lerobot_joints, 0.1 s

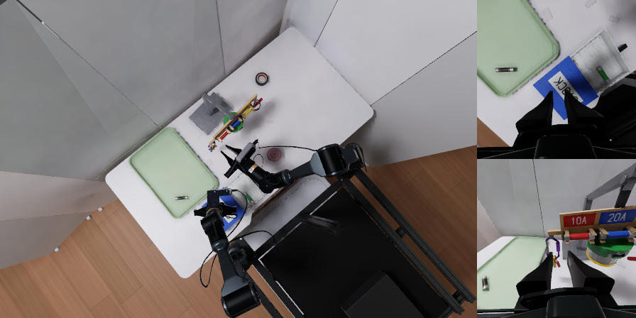R joints 66 119 -68 74 -60 -43, 354 61 186, 95 18 -24, 18 -98 -3, 25. L joints -14 73 -34 -5 43 24, 211 235 119, 18 -12 -98, -59 -81 0, 20. Camera 179 144 1284, 10 -9 -99, -65 -76 0
{"right_j1.pos": 65.8, "right_j2.pos": 118.9, "right_j3.pos": -67.6, "right_j4.pos": 73.8, "right_j5.pos": -59.6, "right_j6.pos": -42.5, "right_grip.pos": 25, "left_j1.pos": -14.0, "left_j2.pos": 72.9, "left_j3.pos": -33.8, "left_j4.pos": -5.4, "left_j5.pos": 43.2, "left_j6.pos": 24.5, "left_grip.pos": 20}

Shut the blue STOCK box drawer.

{"right_j1.pos": 66.3, "right_j2.pos": 119.0, "right_j3.pos": -66.3, "right_j4.pos": 72.6, "right_j5.pos": -58.4, "right_j6.pos": -42.3, "right_grip.pos": 30, "left_j1.pos": -14.0, "left_j2.pos": 72.9, "left_j3.pos": -33.8, "left_j4.pos": -5.4, "left_j5.pos": 43.2, "left_j6.pos": 24.5, "left_grip.pos": 17}
